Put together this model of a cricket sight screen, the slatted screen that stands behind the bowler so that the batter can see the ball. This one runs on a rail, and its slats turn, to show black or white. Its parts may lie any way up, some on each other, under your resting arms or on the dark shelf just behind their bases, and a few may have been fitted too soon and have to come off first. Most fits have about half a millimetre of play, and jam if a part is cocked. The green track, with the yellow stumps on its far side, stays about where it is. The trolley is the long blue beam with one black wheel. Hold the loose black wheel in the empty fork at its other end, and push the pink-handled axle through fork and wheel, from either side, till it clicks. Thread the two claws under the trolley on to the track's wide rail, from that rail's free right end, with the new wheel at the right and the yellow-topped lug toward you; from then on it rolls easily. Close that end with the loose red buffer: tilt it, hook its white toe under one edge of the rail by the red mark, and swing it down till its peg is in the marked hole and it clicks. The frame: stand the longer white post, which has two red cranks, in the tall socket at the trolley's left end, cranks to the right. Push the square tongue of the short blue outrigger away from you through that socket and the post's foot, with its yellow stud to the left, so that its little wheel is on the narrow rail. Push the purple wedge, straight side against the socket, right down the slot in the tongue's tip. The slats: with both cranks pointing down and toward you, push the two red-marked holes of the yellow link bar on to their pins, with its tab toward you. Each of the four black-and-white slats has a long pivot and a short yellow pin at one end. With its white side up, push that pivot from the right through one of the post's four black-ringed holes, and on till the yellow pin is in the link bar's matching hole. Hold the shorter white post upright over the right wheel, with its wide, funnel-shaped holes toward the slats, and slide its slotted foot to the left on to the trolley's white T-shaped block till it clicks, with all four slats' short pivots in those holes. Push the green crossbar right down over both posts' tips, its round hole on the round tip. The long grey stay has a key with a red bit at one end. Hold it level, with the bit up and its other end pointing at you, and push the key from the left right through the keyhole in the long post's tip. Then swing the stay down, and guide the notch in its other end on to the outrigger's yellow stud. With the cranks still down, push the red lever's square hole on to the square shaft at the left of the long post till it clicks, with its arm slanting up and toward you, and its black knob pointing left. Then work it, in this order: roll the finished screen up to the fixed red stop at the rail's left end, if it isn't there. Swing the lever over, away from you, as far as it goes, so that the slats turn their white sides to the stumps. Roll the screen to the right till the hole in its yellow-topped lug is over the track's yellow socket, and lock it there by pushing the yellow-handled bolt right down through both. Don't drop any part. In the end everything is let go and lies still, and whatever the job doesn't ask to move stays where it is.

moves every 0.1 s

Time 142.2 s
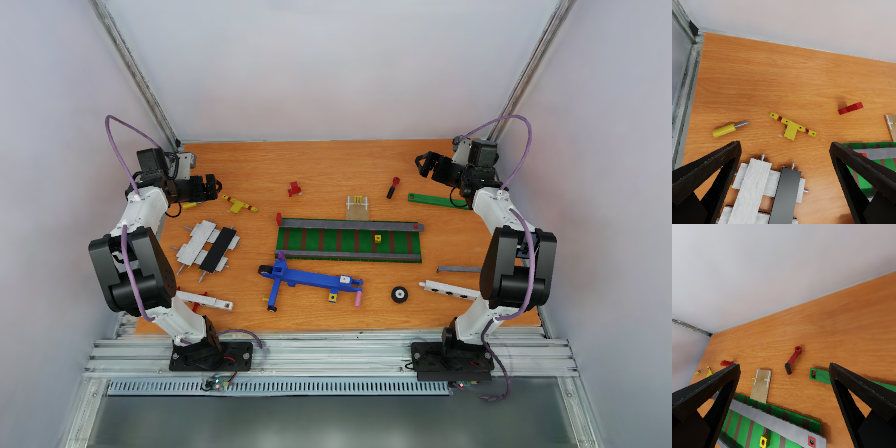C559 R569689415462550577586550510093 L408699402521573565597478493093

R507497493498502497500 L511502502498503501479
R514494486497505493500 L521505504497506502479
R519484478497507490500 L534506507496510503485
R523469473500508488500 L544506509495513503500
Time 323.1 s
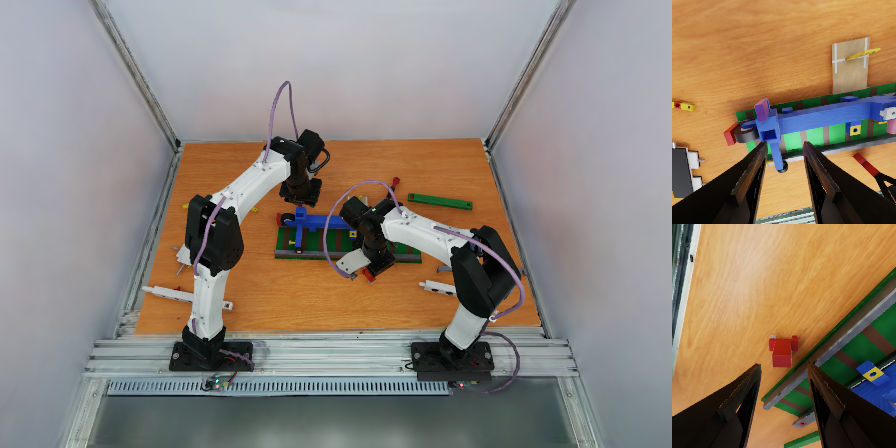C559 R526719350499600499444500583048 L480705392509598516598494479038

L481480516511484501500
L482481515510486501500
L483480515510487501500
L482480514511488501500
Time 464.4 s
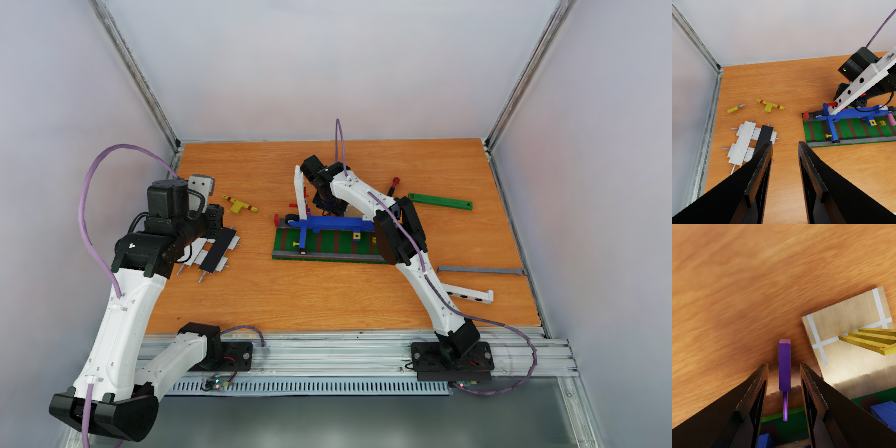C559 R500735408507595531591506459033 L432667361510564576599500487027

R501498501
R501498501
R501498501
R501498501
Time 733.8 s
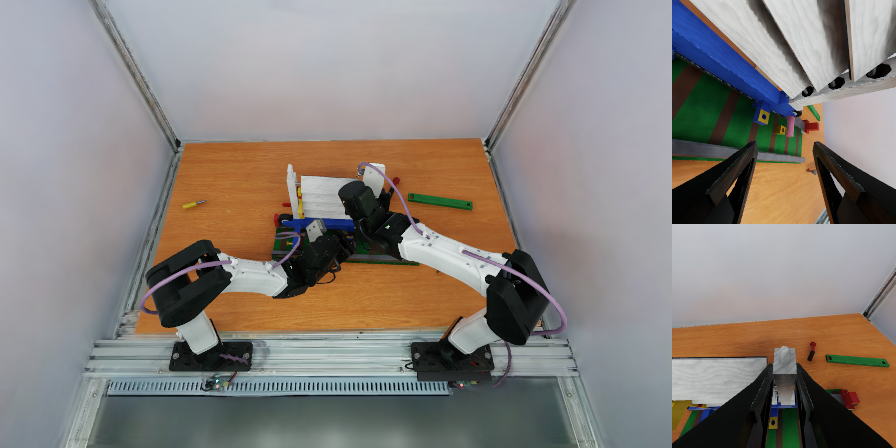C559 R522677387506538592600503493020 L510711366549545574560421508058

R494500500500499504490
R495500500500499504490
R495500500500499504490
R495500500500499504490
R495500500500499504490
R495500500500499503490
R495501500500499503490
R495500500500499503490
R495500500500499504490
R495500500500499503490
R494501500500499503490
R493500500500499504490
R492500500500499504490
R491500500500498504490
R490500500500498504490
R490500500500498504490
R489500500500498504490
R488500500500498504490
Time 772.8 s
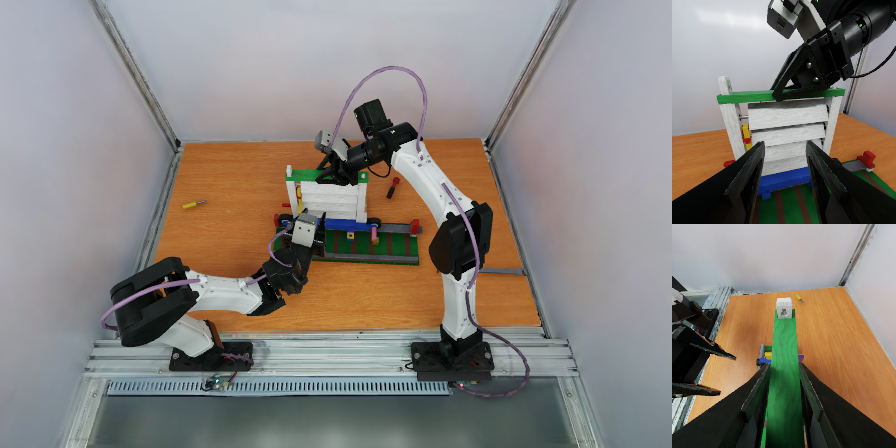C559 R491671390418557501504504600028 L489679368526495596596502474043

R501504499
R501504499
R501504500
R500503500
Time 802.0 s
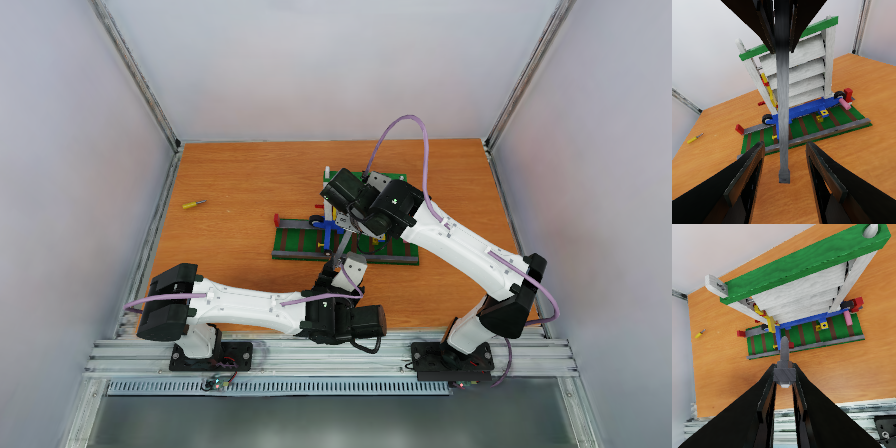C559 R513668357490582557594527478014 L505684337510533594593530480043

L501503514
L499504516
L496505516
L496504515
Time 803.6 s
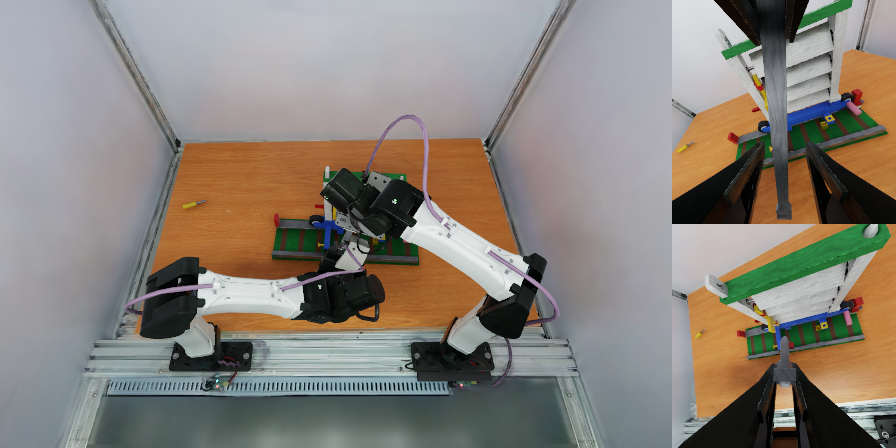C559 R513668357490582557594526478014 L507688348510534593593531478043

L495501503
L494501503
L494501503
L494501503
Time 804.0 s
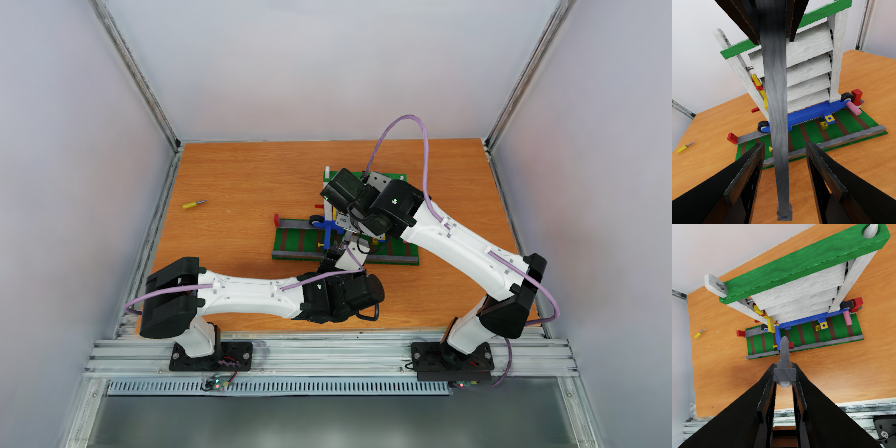C559 R513668357490582557594526478014 L506689349510534593593531478043

L495500503
L497498502
L499497501
hold
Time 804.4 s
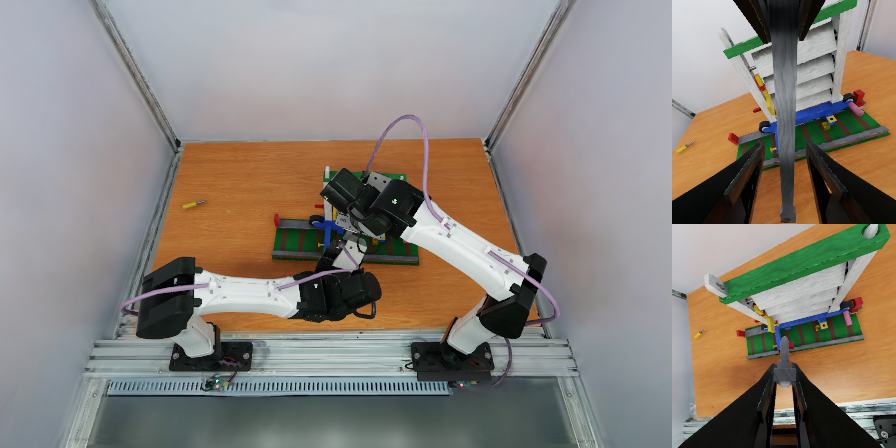C559 R513668357490582557594526478014 L506688349511534593593530478043

hold
hold
hold
L499501500500499501463
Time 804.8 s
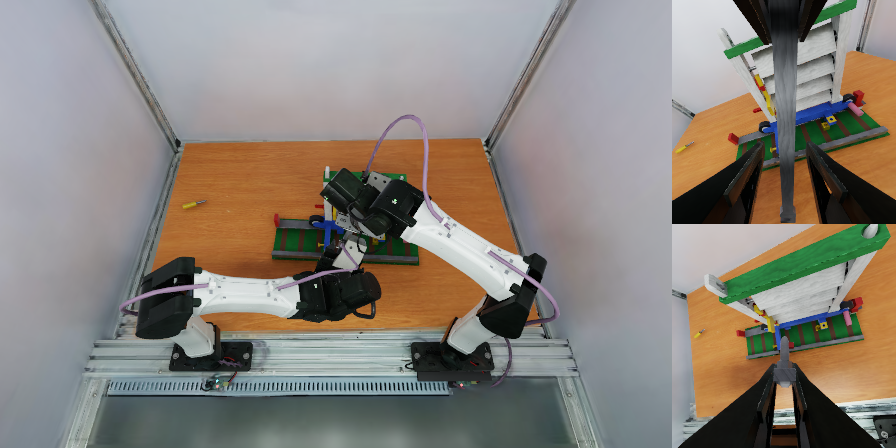C559 R513668357490582557594526478014 L506688349511534593593530478037

L499501500500499501463
L499501500500499501477
L499501500500499502494
L499501500500500502494
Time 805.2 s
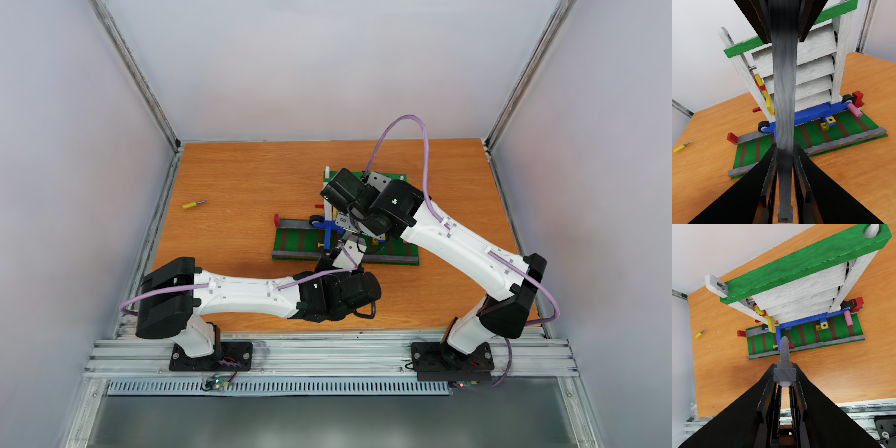C559 R513668357490582557594527478014 L506688349511534593593529478013

L499501500500500502494
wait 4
R500500499500500499516
R500500499500500499516
R501500500500500500515
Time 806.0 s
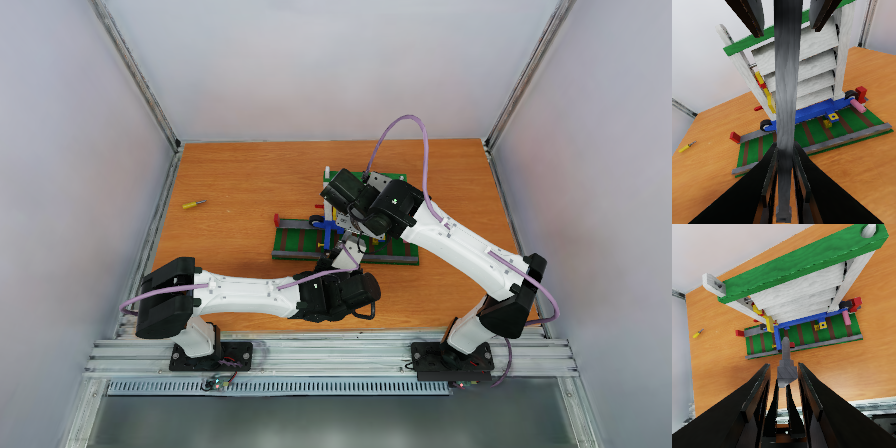C559 R514668357491582556594525478028 L505689349510535593592532478013

L503498501
R498499501 L504497501501499497490
R498499501 L504497501501499496490
R498499501 L504496501501499496490
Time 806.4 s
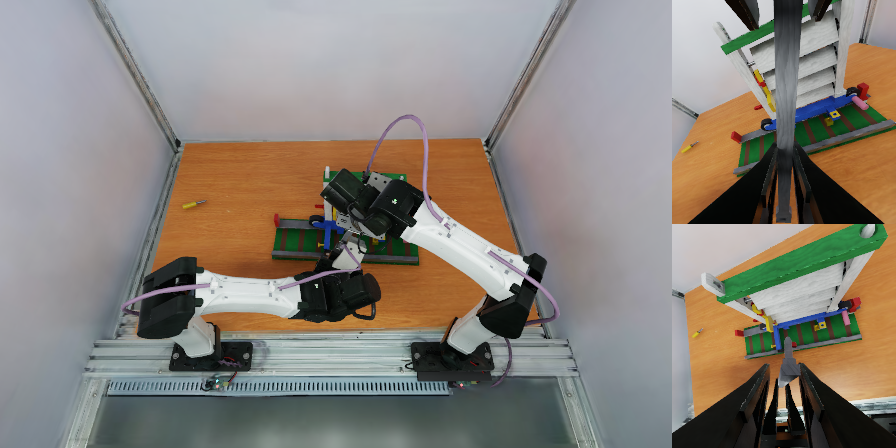C559 R514668357491582556594525478029 L504690349509536593591534478014

R498499501 L503494501501499496490
R498499501 L503494501501499496490
R502493494500501500500 L497497500495503495490
R507488487499502498500 L490501500490507495490
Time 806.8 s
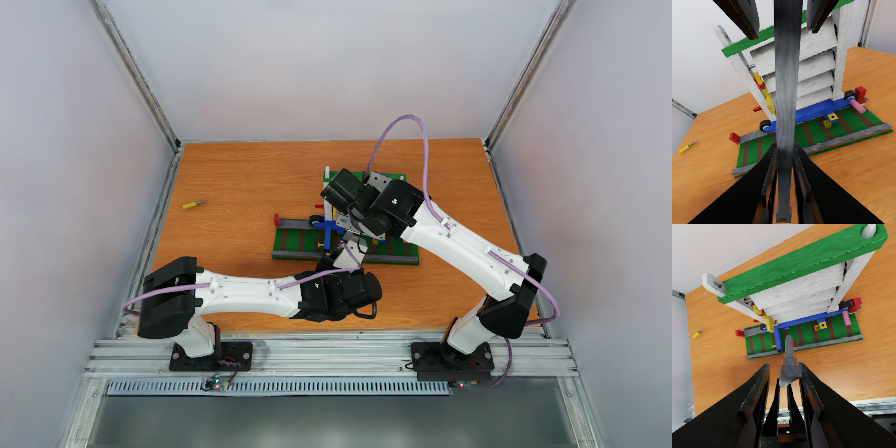C559 R514668357491582556594525478029 L505689350510536593592531478014

R505479483499500498500 L478505500484510494490
R502471481500498500500 L467508499480513494490
R494469488502494500500 L461516497477513494490
R488472496504490500500 L462526494475515495490
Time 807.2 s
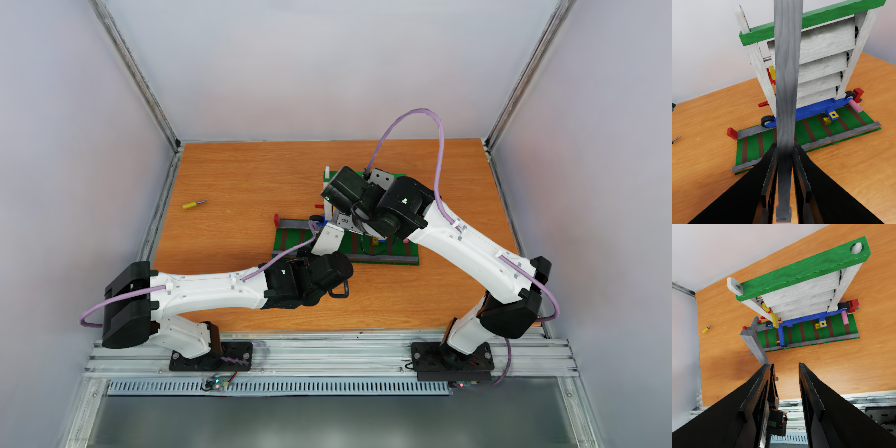C559 R513659353487581557594528482029 L495686353520546586594516470014

R481482507506485499500 L466537487472516497490
R478492514507480496500 L468545482470517498490
R476500518508476495500 L471547478469516498490
R473505520509474494500 L473548474468516498490
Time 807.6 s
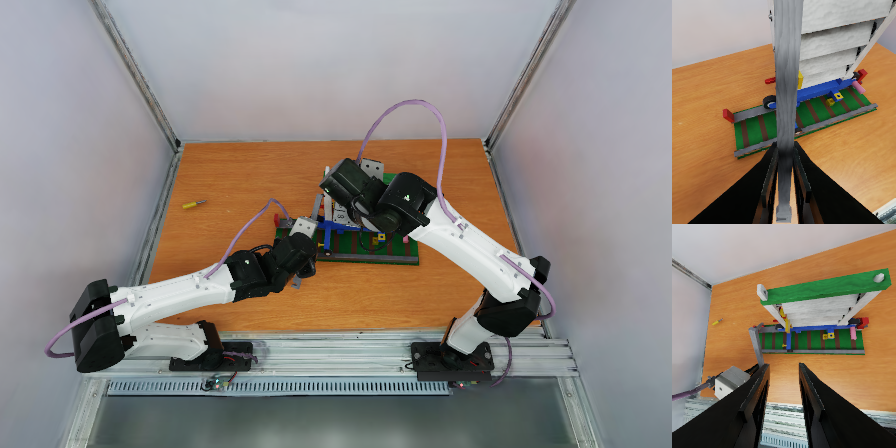C559 R509656357481577561597525500029 L483693353529563572592502462014

R473509520510473494500 L476546470467515497490
R473507518511472495500 L478545467467515496490
R474503517513472496500 L480541465467514494490
R476499517515472497500 L482538462467514492490
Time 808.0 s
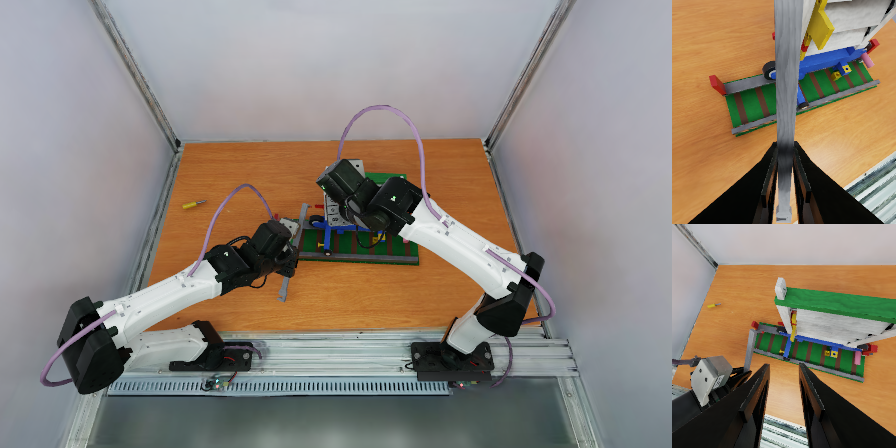C559 R504663362476576561597514520029 L475701351534576555591489459014

R478495516516472498500 L486531461468513490490
R479494515517473498500 L489526460468512488490
R480494515518473497500 L492519461469512485490
R481495514519474497500 L494514462470511482490
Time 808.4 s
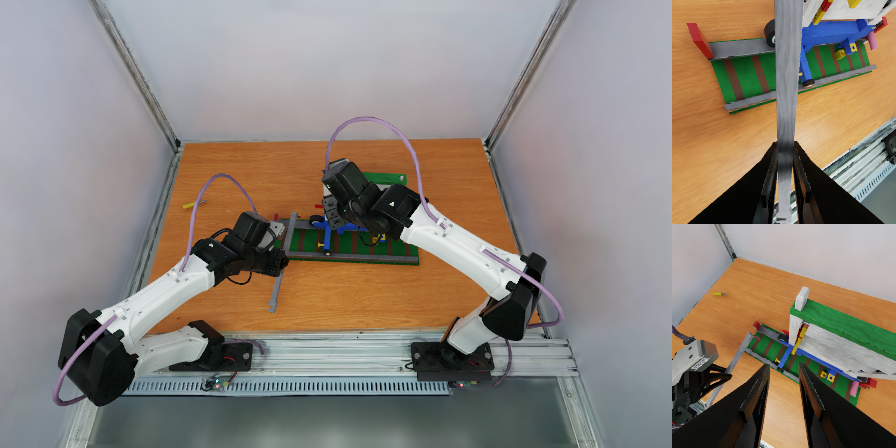C559 R501667367466570563589501546029 L467706347544584533588469464014

R483495513520474497500 L498507465473510479490
R484494513521475497500 L502501468474509476490
R485492512522475497500 L505494474478508473490
R485491512523476497500 L507487479481507470490
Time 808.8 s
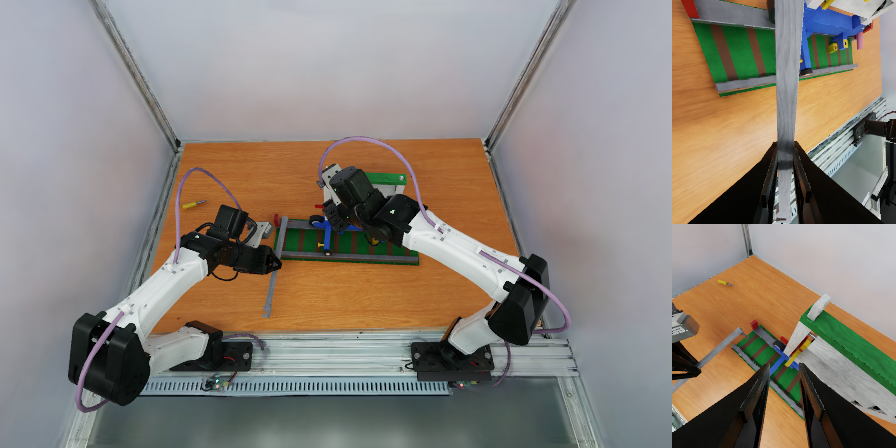C559 R500673371459564565577485562029 L463707345558580519581448473014

R487491511524477497500 L508478488486505467490
R488490510524477497500 L510471495490504465490
R490489508525478497500 L510465503495502464490
R491488508526479496500 L511459510499501464490
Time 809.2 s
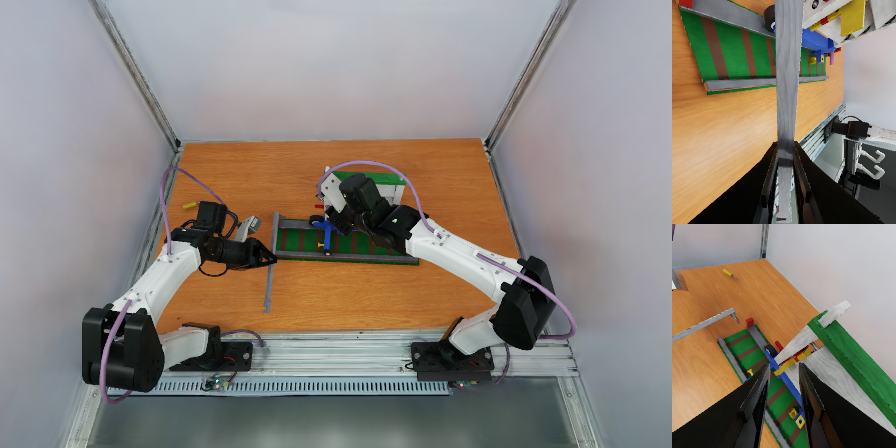C559 R500677374453557567562467571029 L461703347574565516567428483014

R492488506526479496500 L511453517503500464490
R493488505527480496500 L510450522506500464490
R494488504527480495500 L511450522505500465490
R495488502528481495500 L512451519504502467490
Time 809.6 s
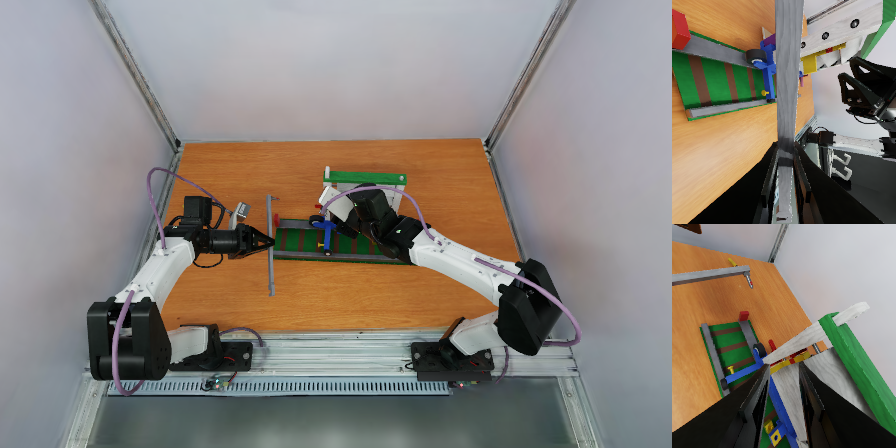C559 R502682376448549570546447571029 L461694356586545524549415483014

R496487501528482495500 L515453513503504470490
R498487500529482495500 L517456507501507472490
R500486498529483495500 L518459500499509475490
R500486497530484495500 L520464494496511477490
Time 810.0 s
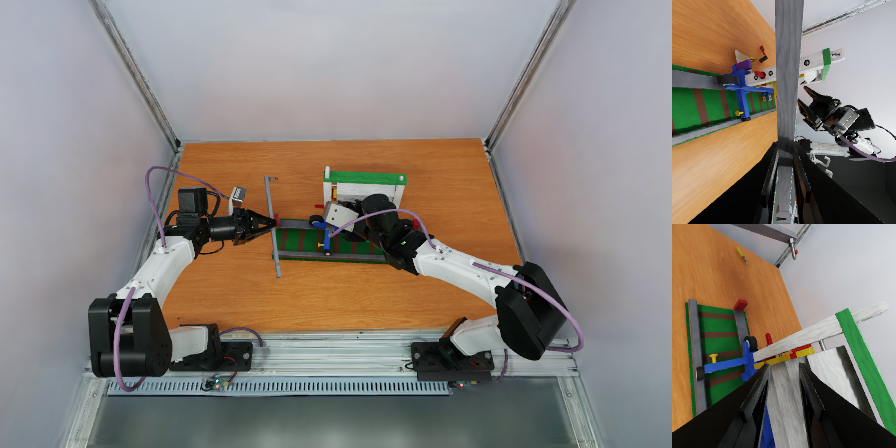C559 R504686376443541572529429564029 L464683362592526528532407481014

R501485495530484494500 L521469488493513480490
R501485494531485494500 L523472483492514481490
R503486493530486494500 L524475478490516483490
R505488491530487494500 L524477474489516484490
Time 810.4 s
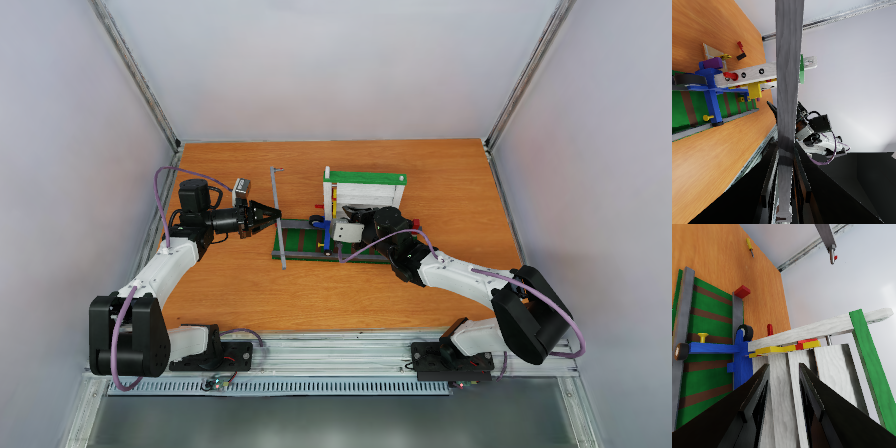C559 R507689375440533573516415551029 L468676363596515524520403484014

R505490490527488495500 L523477471489517486490
R505490490525489496500 L522479469489517488490
R500485492519491500500 L516485472492515492490
R497486493515492501500 L513489473494514494490
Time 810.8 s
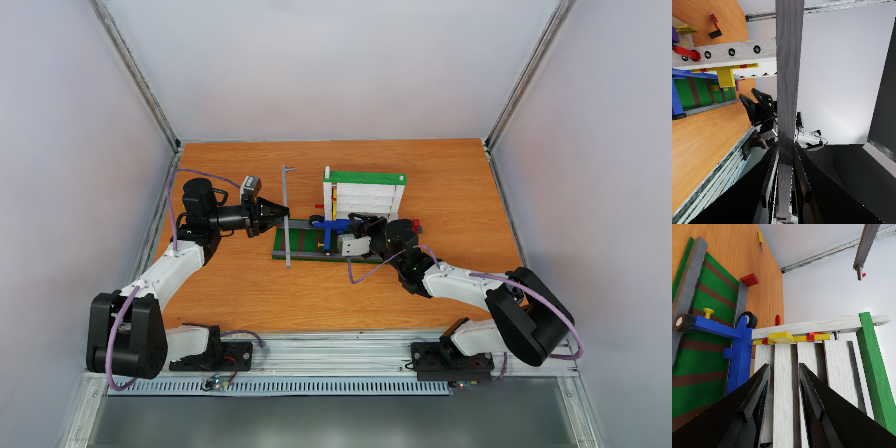C559 R512694373438526574503407536029 L474669360599506515508401491014

R496487494511493502500 L511494474495513495490
R497493494508494502500 L511496475495512496490
R498497494506495502500 L510499475496512497490
R496495495504495502500 L509501481497511498490
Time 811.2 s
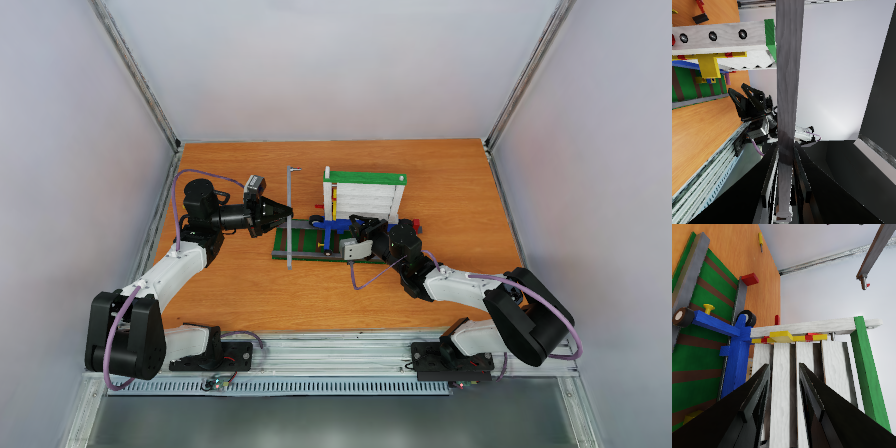C559 R513694371437522574500404529029 L477666358599503510503400494014

R495493497504495503500 L509504485497510499490
R494492498503496503500 L509505488498509499490
R494492498502496504500 L510506491498508499490
R494494497502496503500 L508503492499508499490
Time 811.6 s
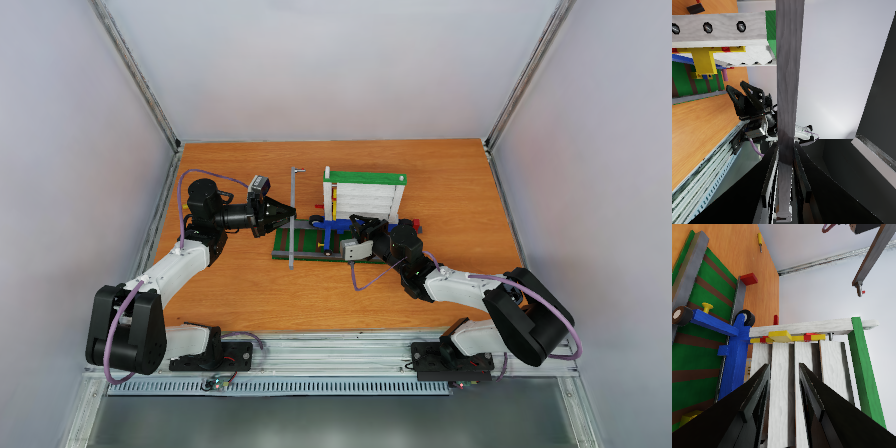C559 R513694371436521574500404527029 L478666358600502508502400496014

R494495497501496503500 L507502491500507499490
R494496498501496503500 L505501490500506500490
R496498498500497502500 L504499489501506500490
R497499499 L503500488501506500490
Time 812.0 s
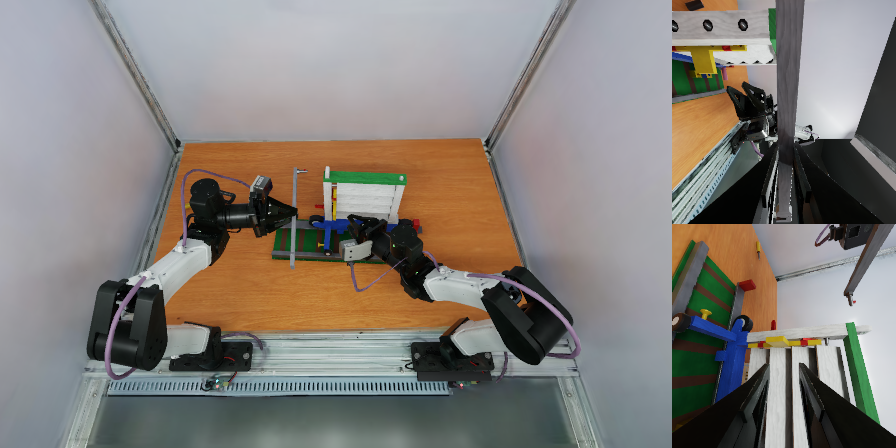C559 R511693371433518572501403526029 L479667358600502507502400498014

L503499488501506500490
L503499488501506500490
L503499489501506500490
L502499491502505500490
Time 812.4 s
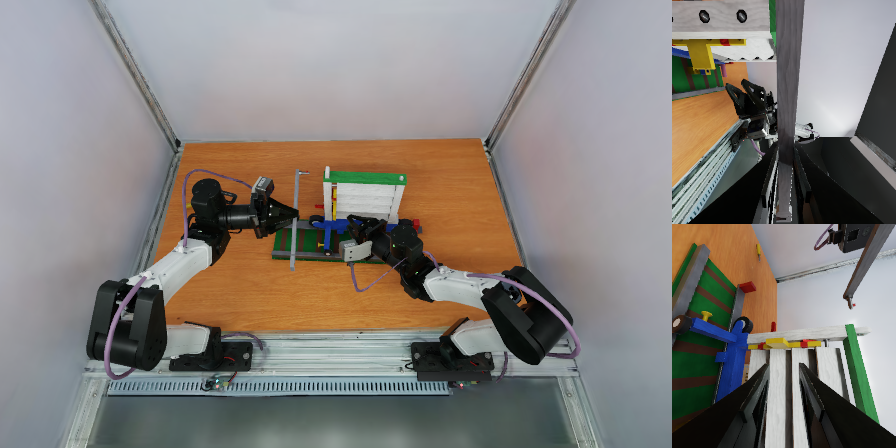C559 R511693370433518572501403526029 L480667357600502505502400498014

L501498493502504500490
L500498496
L500498498
hold
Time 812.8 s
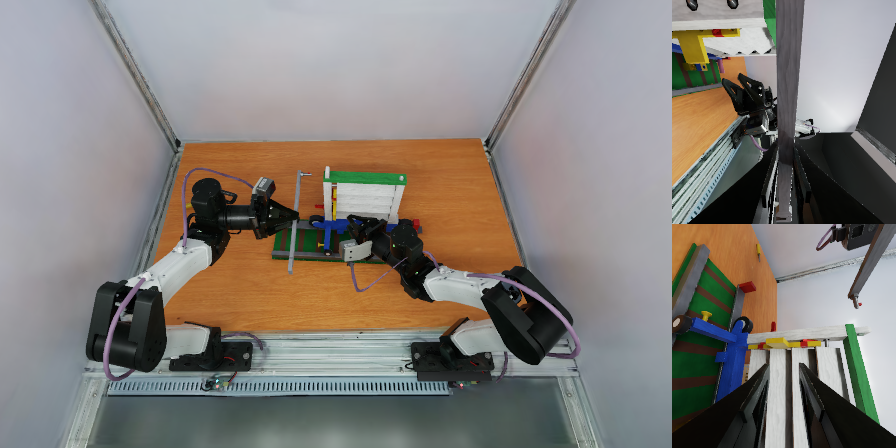C559 R511693371433518572501403526029 L480667356600502501502400496014

hold
L502501503
L504501506
L505501508
L506502511498499500490
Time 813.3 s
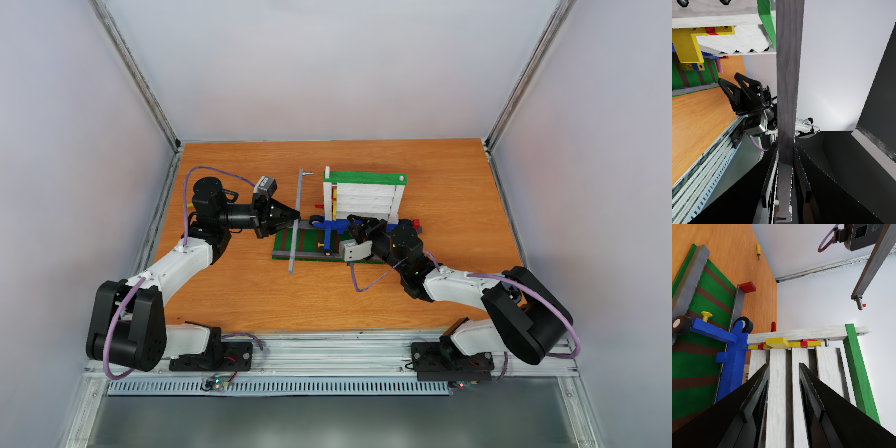C559 R511693370433518572502404526029 L481666356600502500502400495014

L505504511
L503504510
L502503508
L501502507
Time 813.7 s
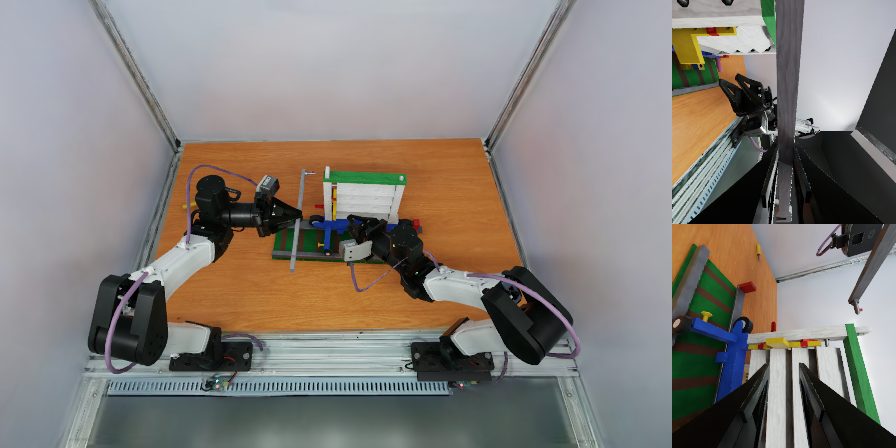C559 R511693370433518572502404526029 L482666356600502499502400496014

L501502507
L501502507
L501502506
L500501504
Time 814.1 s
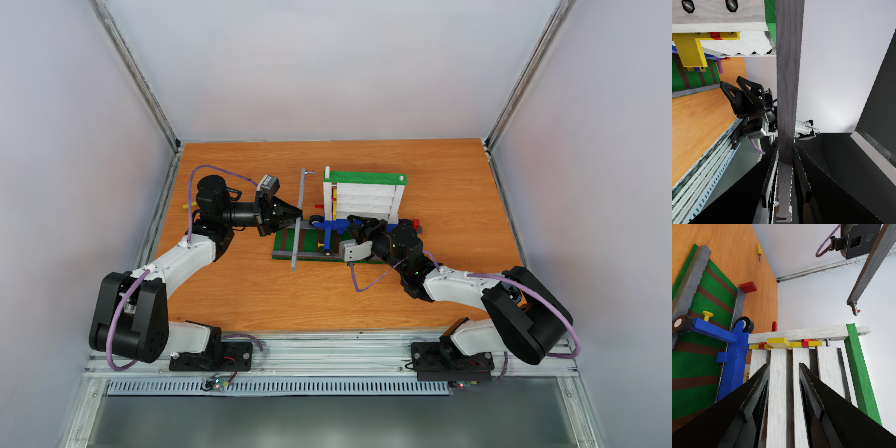C559 R511693370433519572502404527029 L482667358600502500502400497014

L500500502
hold
hold
hold
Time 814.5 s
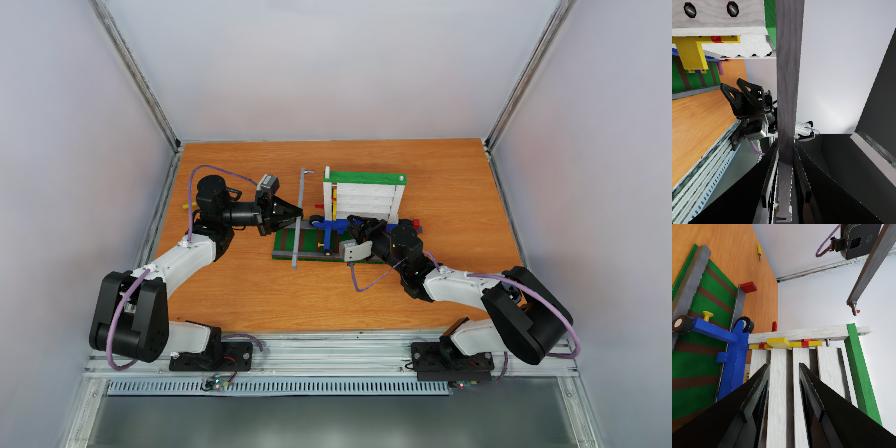C559 R511693370433519572502404527029 L482667358600502501502400497014

hold
L503500500
L505500500499501500490
L508499499
L508499499498501499490
L509500499
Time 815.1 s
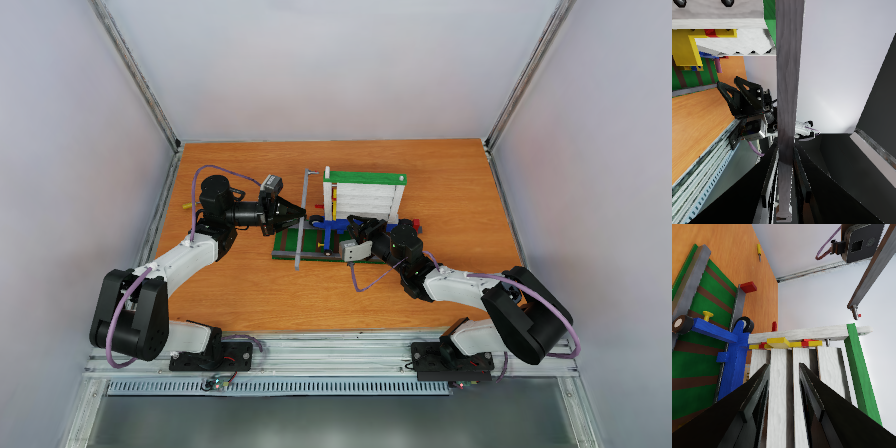C559 R511693370433519572502404527029 L484667358600501500501400498014

L508500499498501499490
L506501499
L503502500
hold
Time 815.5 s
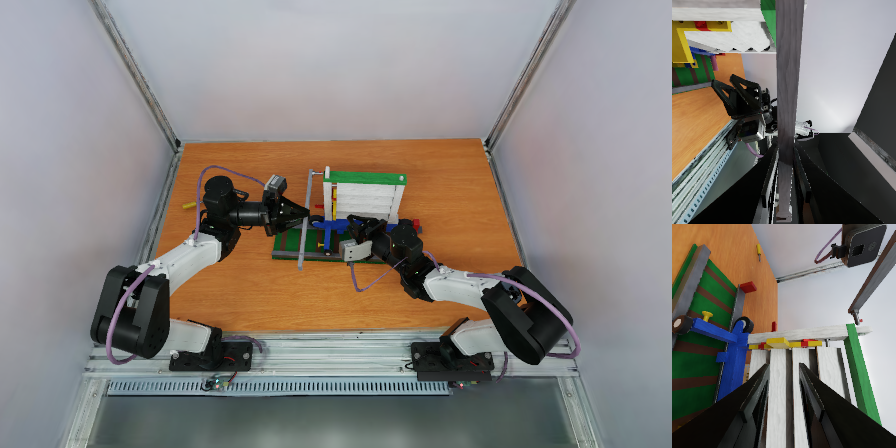C559 R511693371433519572502404527029 L486666357600501499501400499014

hold
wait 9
L500502500
L502502500
L504502500
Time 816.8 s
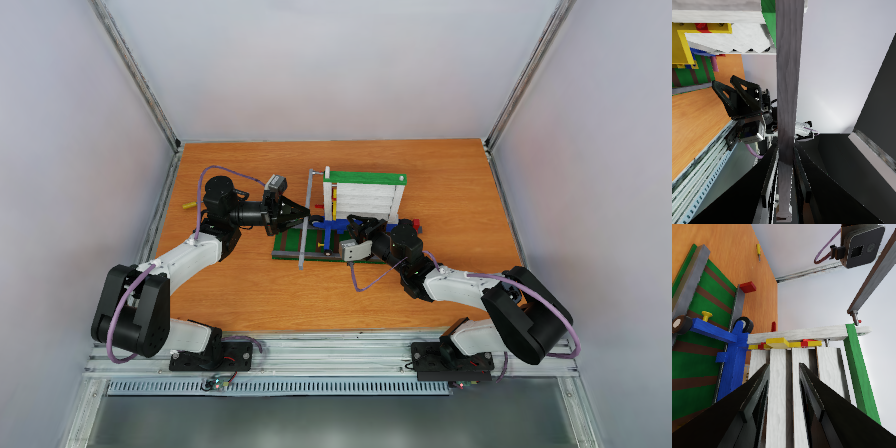C559 R511693371433519572502404527029 L486667358600501499501400500014

L506502500
L506501500
L506500501
L506500500
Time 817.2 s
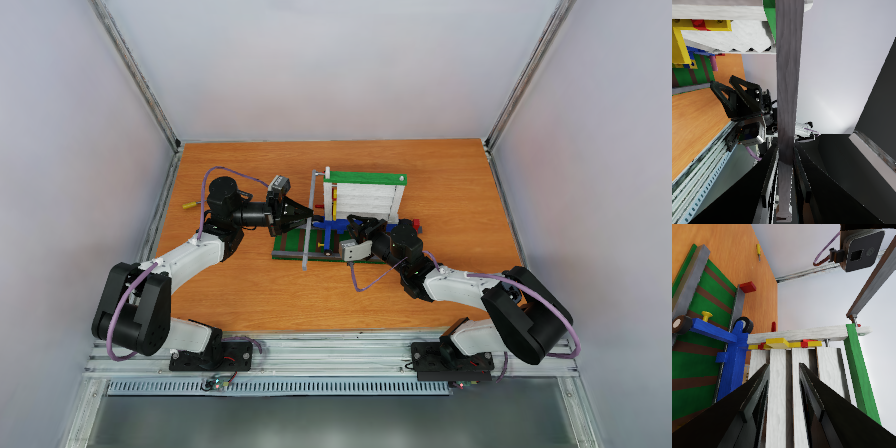C559 R511693371433519572502404527029 L488667357600501499501400500014

L507500499
L505500499
L503500499
hold
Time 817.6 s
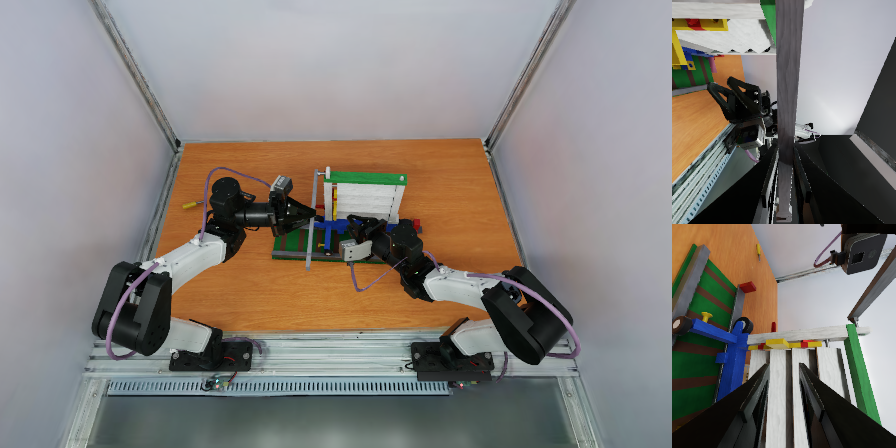C559 R511693371433519572502404527029 L490667357600501500501400499014

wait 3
L502500500
L504499501
L505499501
L506499501
L507499501
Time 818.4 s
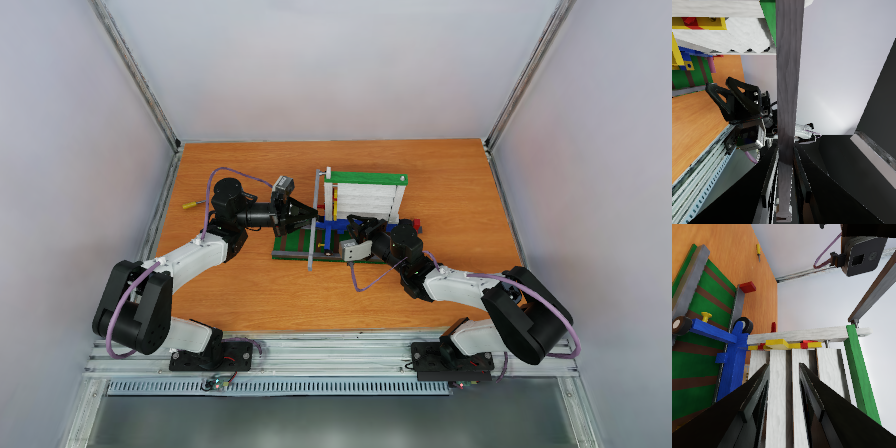C559 R511693371433519572502404527029 L491667357600501500501400499014

L507499501
L507499502
L507498502
L507498501
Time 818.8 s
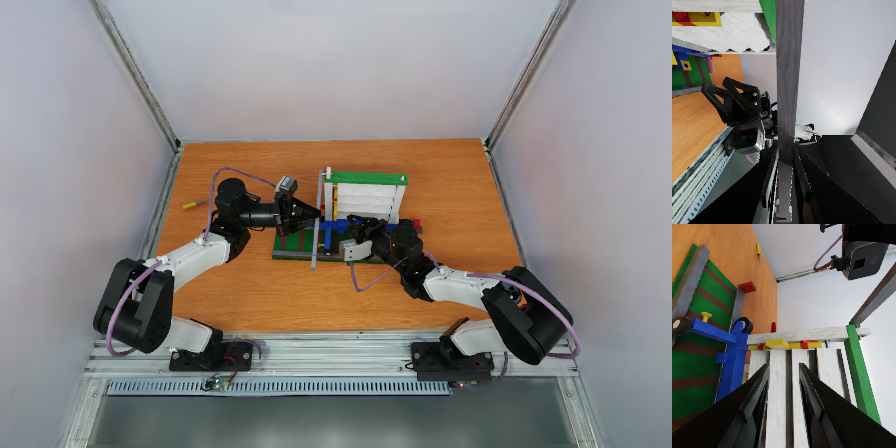C559 R511693371433519572502404527029 L493667357600501500501400498014

L508499500
L505499501
L503499502
L502499501
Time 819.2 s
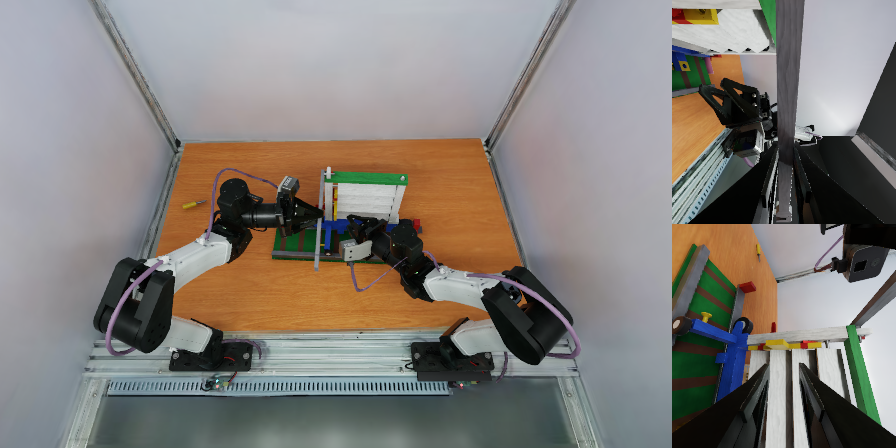C559 R511693371433519572502404527029 L494667357600501501501400499014

L502499500
L502499500
L502499500
L502499499
L501499499
L501499498
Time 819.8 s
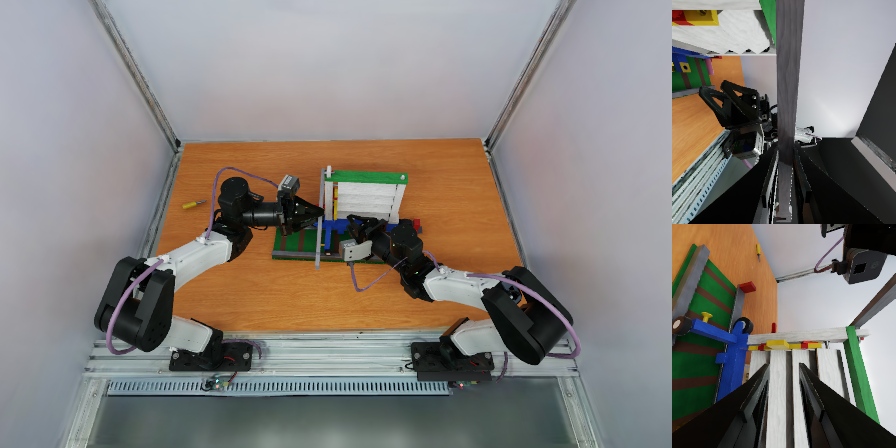C559 R511693371433519572502404527029 L494667358600501501501400499013

L501500497
L501500497
L501500497
L501500497
L496503498505502500490
L491505498510503499490
L491509498513503499490
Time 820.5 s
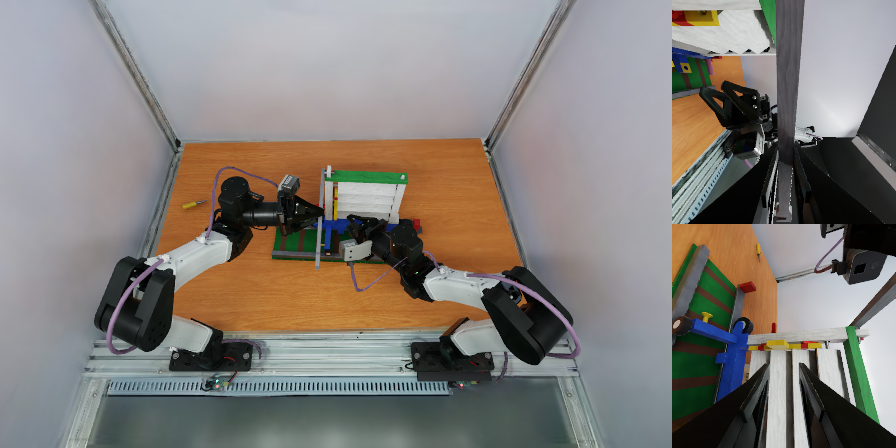C559 R511693371433519572502404527029 L494667358600501501501400499014

L490512499517503499490
L492515500519502498490
L492517500520501498490
L493517501521500498490
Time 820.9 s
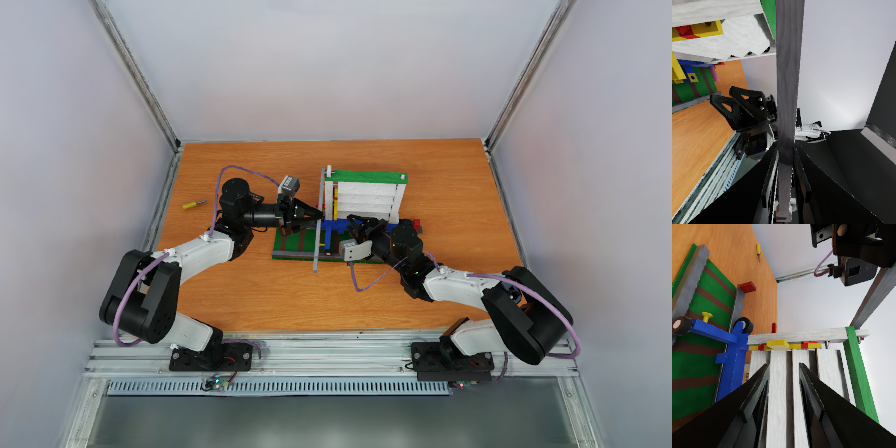C559 R511693371433519572502404527029 L493671359600501498501401486014

L493517501521500498490
L493517502521500498490
L493517502521500498490
L493517503521500498490
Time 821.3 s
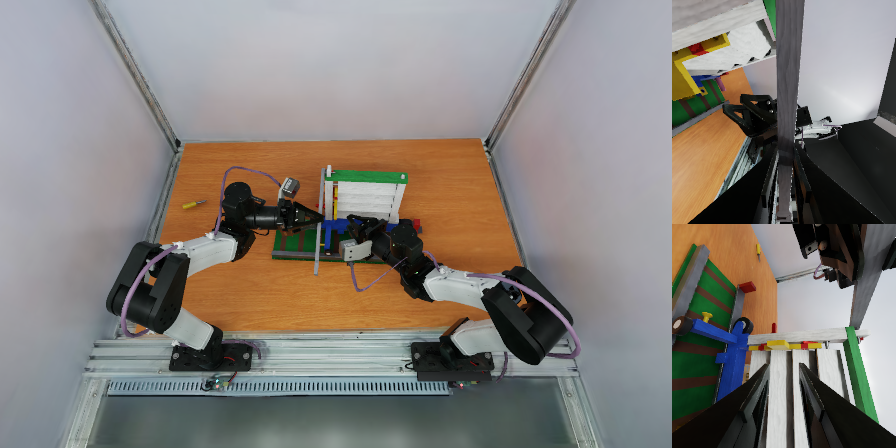C559 R511693371433519572502404527029 L493675360600501498500404472014

L493517503521500498490
L493517504522501498490
L493517504522500499490
L493517504522500499490
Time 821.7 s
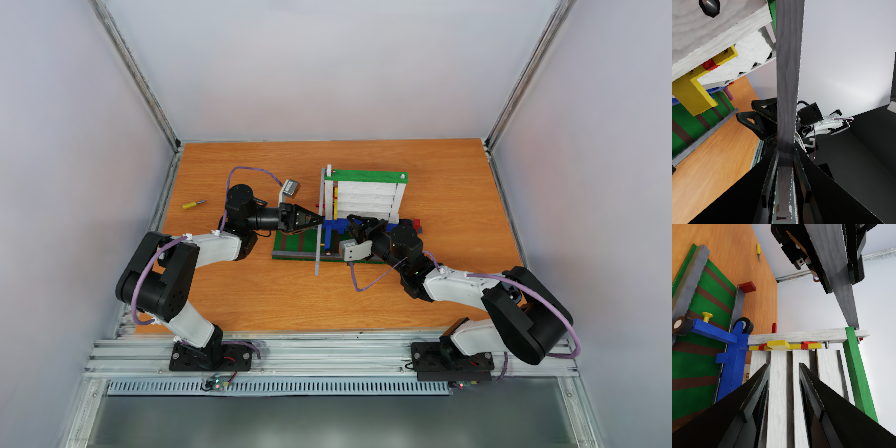C559 R511693371433519572502404527029 L493680362600500498499409458014

L493517505522500499490
L493517507523501498490
L493517508524501498490
L493517510524500498490
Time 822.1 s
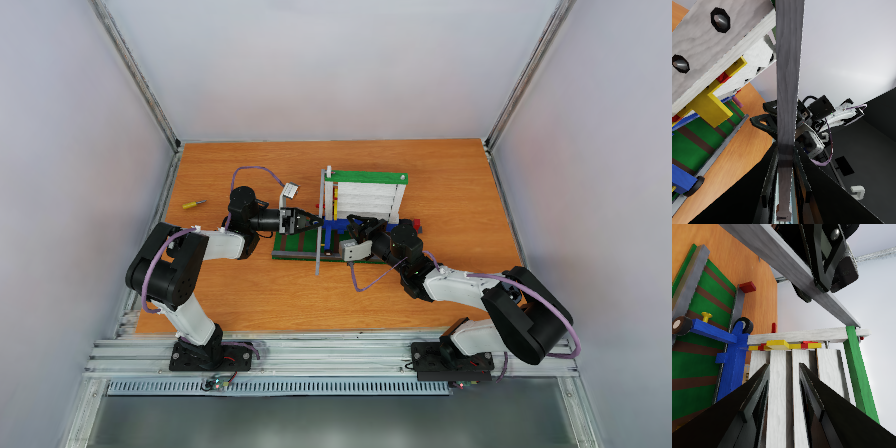C559 R511693371433519572502404527029 L493685364600500497498419442014

L494516512523500498490
L494515515523500499490
L494515516523500499490
L494514516522499499490
